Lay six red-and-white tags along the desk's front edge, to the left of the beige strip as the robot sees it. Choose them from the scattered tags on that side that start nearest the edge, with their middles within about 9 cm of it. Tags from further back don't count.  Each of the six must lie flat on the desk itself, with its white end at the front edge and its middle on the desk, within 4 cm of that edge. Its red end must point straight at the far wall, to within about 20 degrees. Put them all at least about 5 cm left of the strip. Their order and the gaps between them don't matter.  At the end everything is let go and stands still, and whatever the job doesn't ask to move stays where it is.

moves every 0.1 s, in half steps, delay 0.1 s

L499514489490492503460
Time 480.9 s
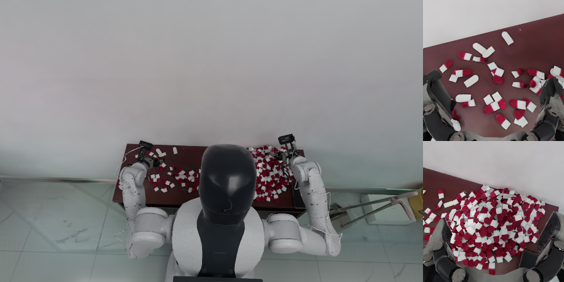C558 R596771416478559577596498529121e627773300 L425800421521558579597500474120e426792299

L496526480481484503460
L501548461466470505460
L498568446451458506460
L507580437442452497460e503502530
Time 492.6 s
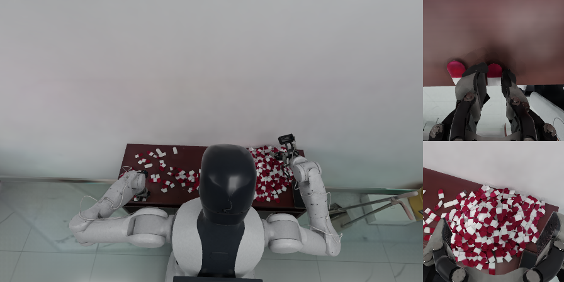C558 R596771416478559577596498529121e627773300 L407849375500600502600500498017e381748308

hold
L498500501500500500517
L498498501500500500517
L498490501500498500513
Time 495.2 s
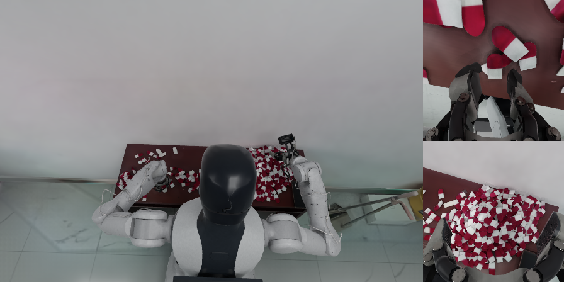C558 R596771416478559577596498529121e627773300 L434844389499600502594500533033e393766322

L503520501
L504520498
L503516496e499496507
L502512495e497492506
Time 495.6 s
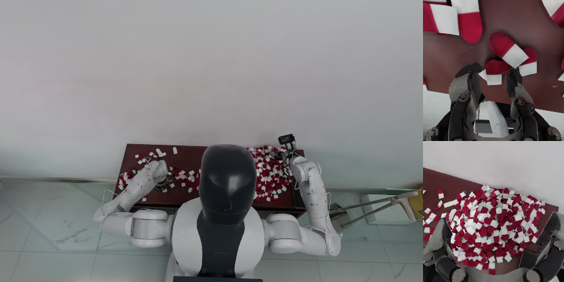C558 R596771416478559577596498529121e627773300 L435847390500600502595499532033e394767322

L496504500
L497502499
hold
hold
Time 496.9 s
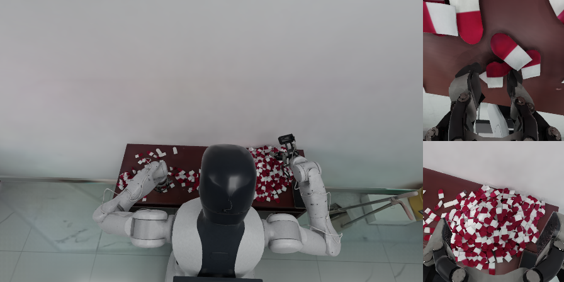C558 R596771416478559577596498529121e627773300 L434848389499600502595500532033e394766323

L502502499499500498475
L502502499500500500484
L502500499500500500489
L502500499500500500489
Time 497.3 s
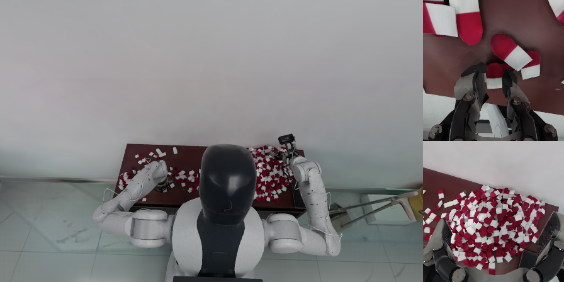C558 R596771416478559577596498529121e627773300 L434848389500600502595500532020e394766323

L502500499500500500489
L501494497
L498488496500502500490
L483482486498510501490
L468478479500516500490
L463482474501518502490
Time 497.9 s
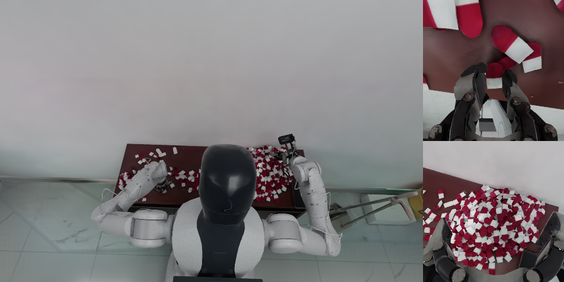C558 R596771416478559577596498529121e627773300 L433846387500600501596499527020e392764322

L462488475501518502490
L476494486500510500490e481470490
L487496498e489482501
L496494505
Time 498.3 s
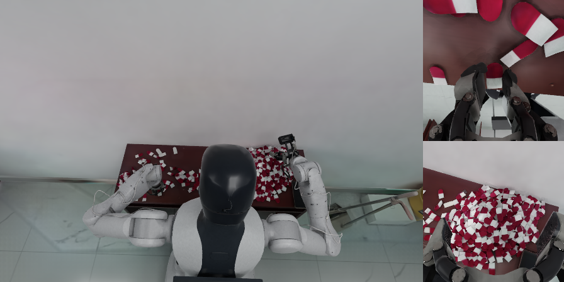C558 R596771416478559577596498529121e627773300 L429845383501600501598499518020e387759318

L497494506
L497496506
L496496505
L496496505
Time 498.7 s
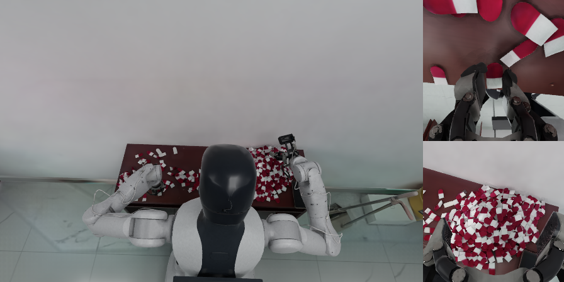C558 R596771416478559577596498529121e627773300 L428845383500600501598500518020e387758318

L497498504
hold
hold
hold
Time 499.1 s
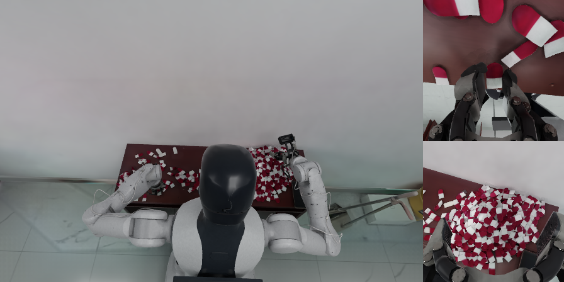C558 R596771416478559577596498529121e627773300 L428844383500600501598500518020e387757318

L486500487500508500490
L473502476500516500490
L456510460499524503490
L451516451498530501490
L464520463498520501490
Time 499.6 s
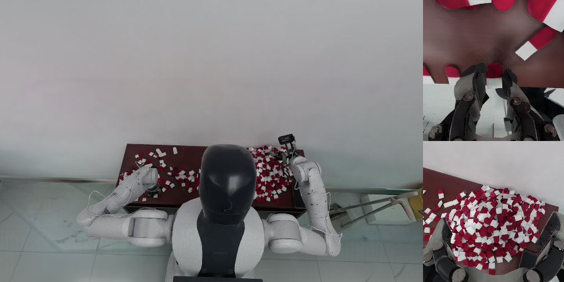C558 R596771416478559577596498529121e627773300 L422845379500600502600500504020e384753315

L479520477498508501490
L494516489
L496512493
L500506496
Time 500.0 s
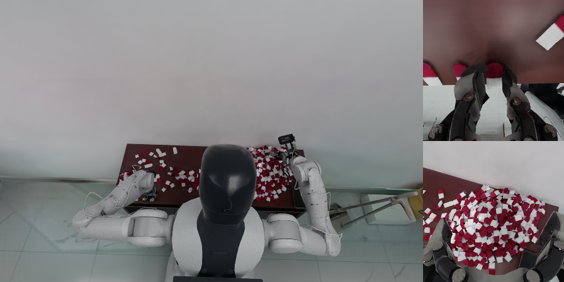C558 R596771416478559577596498529121e627773300 L419848375500600502600500498020e382750312

L501504497
L501504497
L501504497
L503504496
L501502497
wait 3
L500500500500500500514
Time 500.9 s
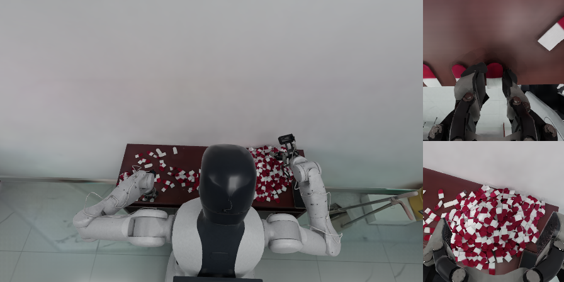C558 R596771416478559577596498529121e627773300 L419849375500600501600500498020e382750312

L500500500500500500514
L500490500500500500511
L500482500
L513476511500514500500
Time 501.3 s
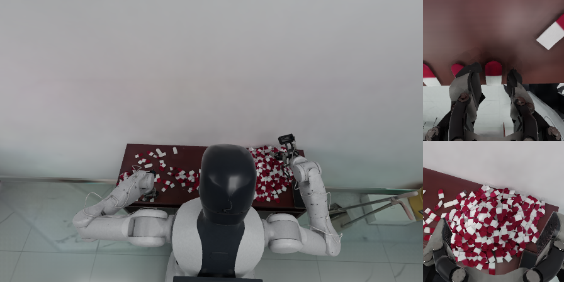C558 R596771416478559577596498529121e627773300 L419848375500600501600500497033e382750313

L525474525500528500500
L552482549502548499500
L565492562502564499500
L570498562502564499500
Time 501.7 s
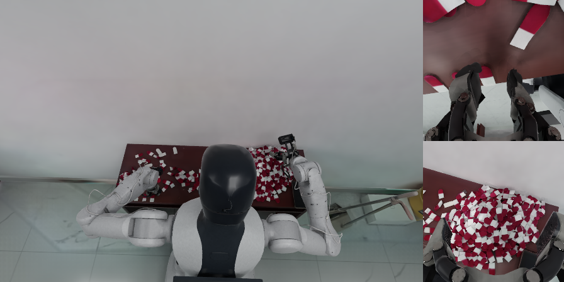C558 R596771416478559577596498529121e627773300 L426845380500600500595500470033e385753317

L562498560502558499500
L539506538502534499500
L517512523502514499500e511498528
L502516508e502490520
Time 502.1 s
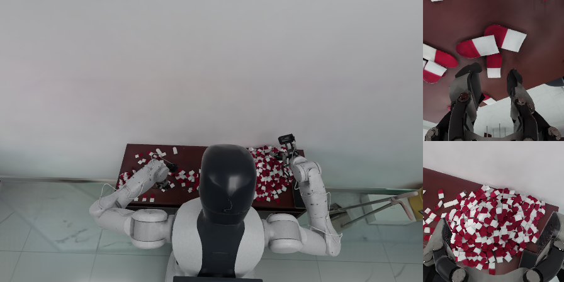C558 R596771416478559577596498529121e627773300 L437846389501600501580500440033e391760327

L497514506
L495512503
L499508503
hold
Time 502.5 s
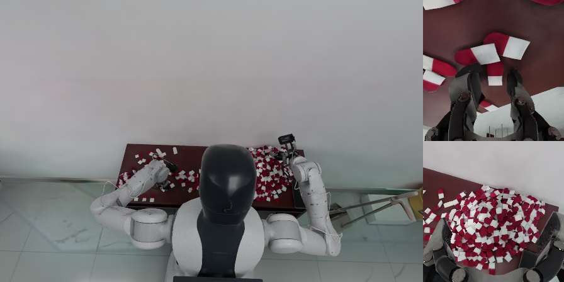C558 R596771416478559577596498529121e627773300 L437849390501600501579500439033e391760329

Le499494507
Le498492505
hold
hold
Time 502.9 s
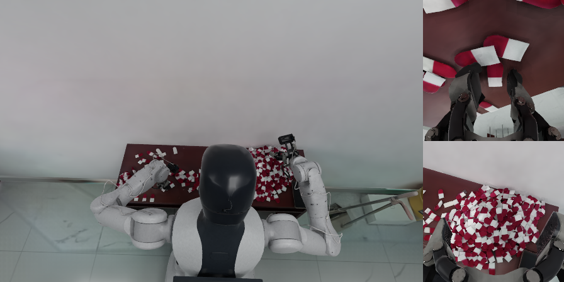C558 R596771416478559577596498529121e627773300 L437849390501600501579500439033e391759329

hold
L497502499500498500475
L497502499500498500475
L499502498498500501485
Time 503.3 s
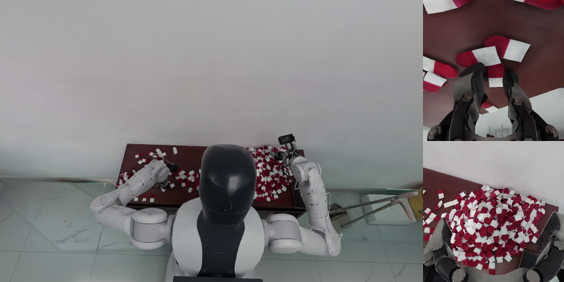C558 R596771416478559577596498529121e627773300 L437849391501600502579500439021e391759329

L499500498498500501491
L499500498500500500491
L499500498500500500491
L499490498
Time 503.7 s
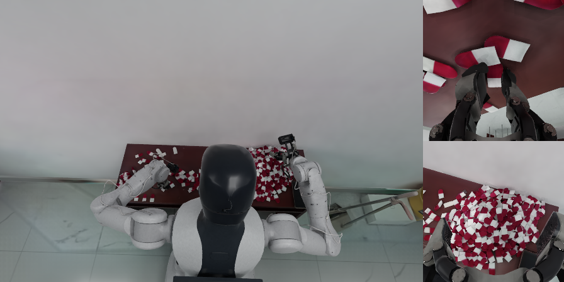C558 R596771416478559577596498529121e627773300 L437849391501600502579500439018e391759329

L499480498
L494474489500486500490
L491470482503472501490
L484482461503452501490
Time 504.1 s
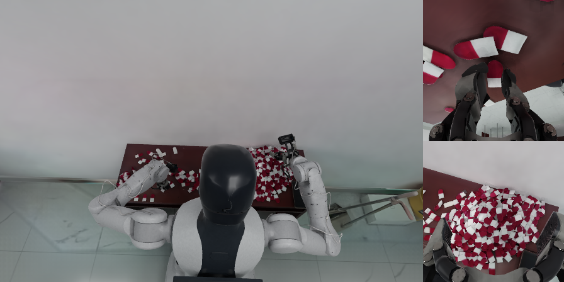C558 R596771416478559577596498529121e627773300 L436845388501600501585500448018e389756327

L481496444500438500490e470470462
L478508442500438500490e475472461
L479512448501444502490
L488516465500466500490
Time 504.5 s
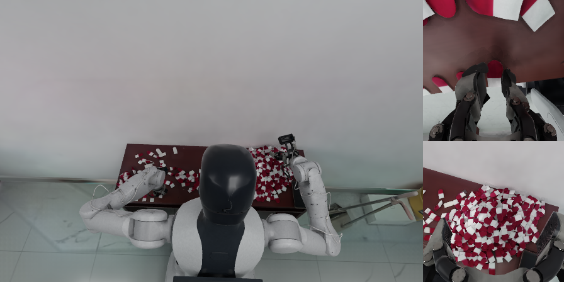C558 R596771416478559577596498529121e627773300 L432846378500600502599500486018e385752321

L494516485500486500490
L498510496
L501508502
L502502504
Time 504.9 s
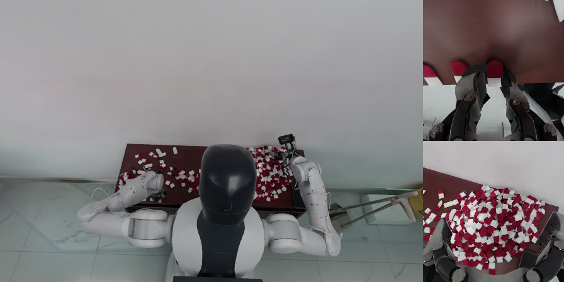C558 R596771416478559577596498529121e627773300 L430849374500600501600500497018e384752318

L500500504
L500498504
L500498504
L500498504
L500498504
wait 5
L500500500500500500517
L500500500500500500517
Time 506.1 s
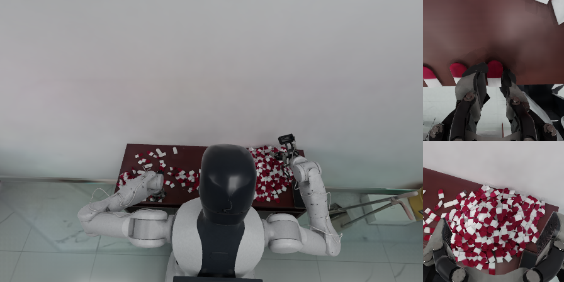C558 R596771416478559577596498529121e627773300 L430849374500600501600500497019e384752318

L500490500500500500512
L500480500
L514476504500510500500
L528476510500520500500
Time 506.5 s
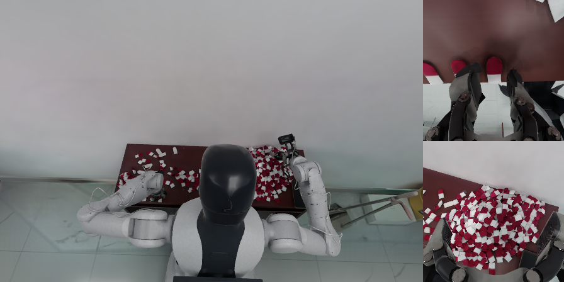C558 R596771416478559577596498529121e627773300 L431847375500600502600500496033e384752319

L561484517499540498500
L583494523499556498500
L605498530499570498500
L609498534500576500500
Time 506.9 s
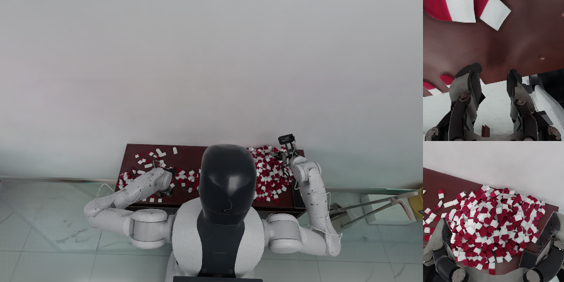C558 R596771416478559577596498529121e627773300 L444844378500600501593500463033e389757326

L617498535502578499500
L614498534500578500500
L603498531500572500500e568504584
L591498530500564500500e562490578
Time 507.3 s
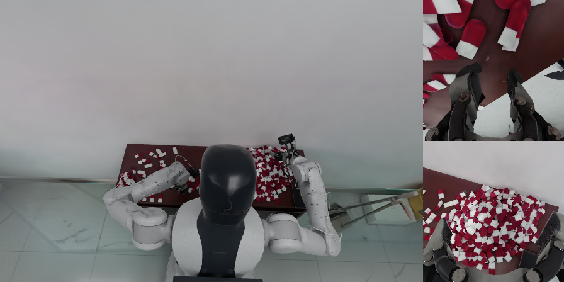C558 R596771416478559577596498529121e627773300 L468844385502600501558500419033e402764340

L561498524501546502500
L543498516501528502500
L516502509501512502500
L504500503e503486514
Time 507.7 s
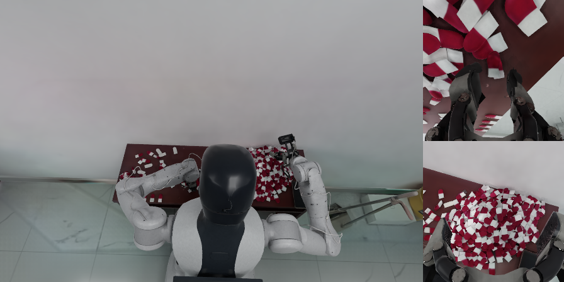C558 R596771416478559577596498529121e627773300 L480844388502600501532500405033e411763351

Le497484511
L496500502
hold
hold
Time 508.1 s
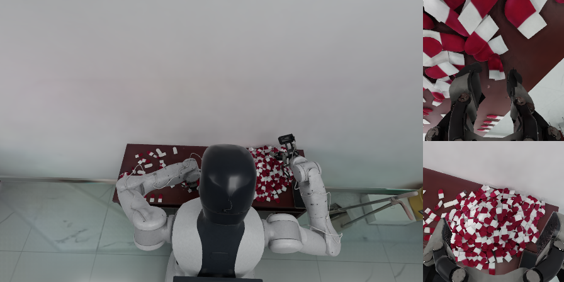C558 R596771416478559577596498529121e627773300 L480844389501600501531501405033e411761352

hold
L497508499486504496500
L497516499473506492500
L496516509484500495500
L499514510e505480518
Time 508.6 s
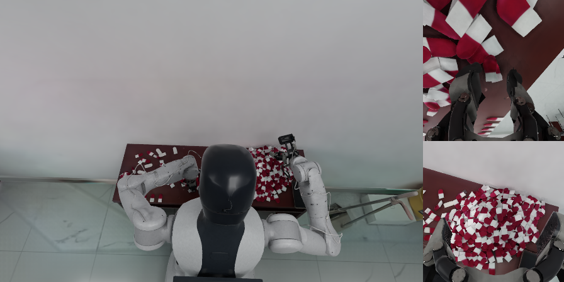C558 R596771416478559577596498529121e627773300 L480846388504599489529489405033e413761353

L503510501e502474520
L496506505
L497502504
hold
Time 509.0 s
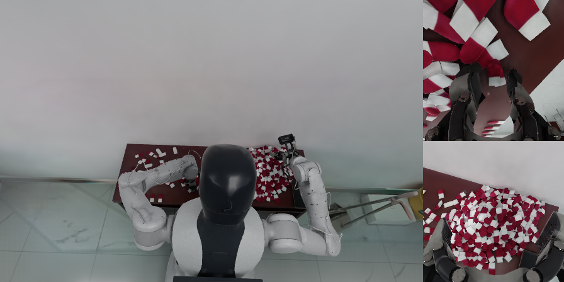C558 R596771416478559577596498529121e627773300 L480848388505599489529488405033e413759356

hold
hold
L503500501500502500475
L502500499500502500475
L500500500500500500485
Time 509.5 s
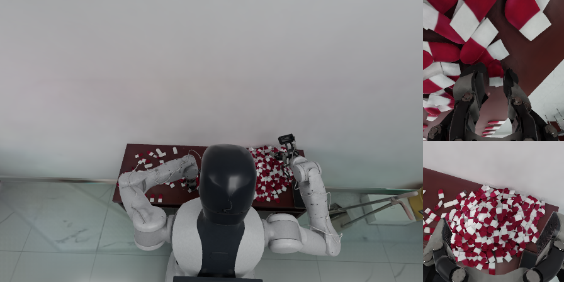C558 R596771416478559577596498529121e627773300 L480848388505599489529488405018e414759356

L500500500500500500495
L500500500500500500495
L500500500500500500495
L497494499500498500490
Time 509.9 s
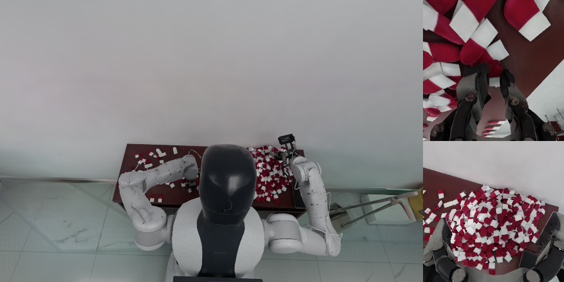C558 R596771416478559577596498529121e627773300 L480848388505599489529488405014e413758356

L496488497500496500490
L480482493503482501490
L468480488503468501490e458474486
L458486482503464501490e454472482
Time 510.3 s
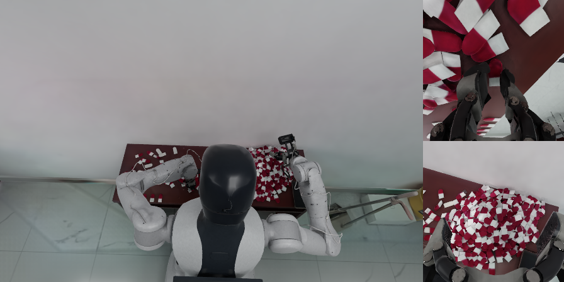C558 R596771416478559577596498529121e627773300 L478846387506599490538489408014e410757354

L457490484504466503490
L475496488501480502490
L493502492
L503502496
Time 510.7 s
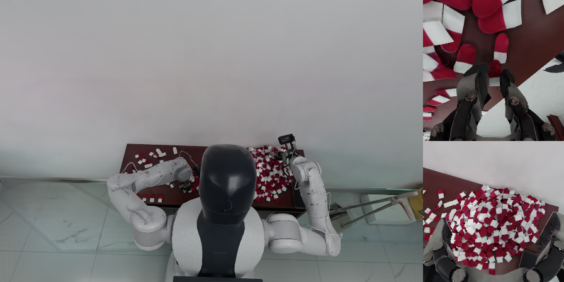C558 R596771416478559577596498529121e627773300 L471844385506600493555491417014e403753351

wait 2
L486500491500486500490
L472500486503472501490
L445502473505450504490
L428502464503432505490
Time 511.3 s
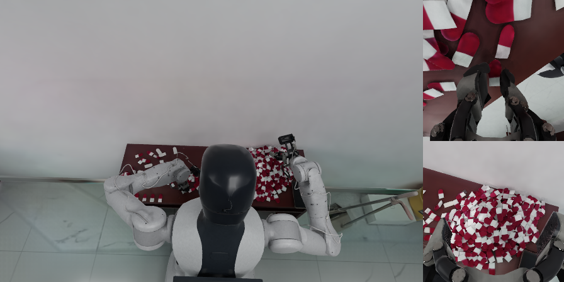C558 R596771416478559577596498529121e627773300 L467844384506600496568493427014e400753347

L415502457501424506490
L414504458502420508490
L424510459501428506490
L433516464501440506490
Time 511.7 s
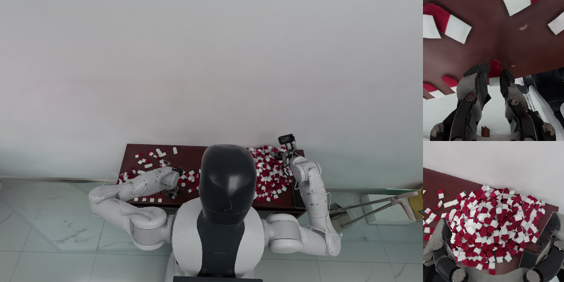C558 R596771416478559577596498529121e627773300 L450844377503600501597498474014e389750335

L458518477500464504490
L482520487498484501490
L495514496
L496510497
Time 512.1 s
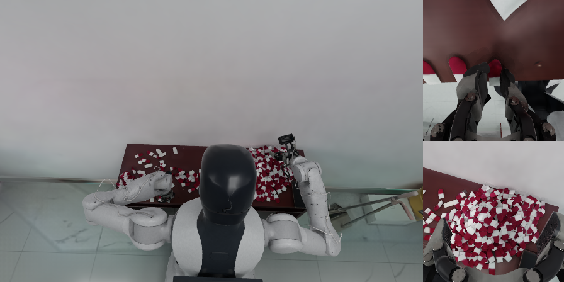C558 R596771416478559577596498529121e627773300 L442848373500600502600500497014e386749328

L500506500
hold
hold
hold
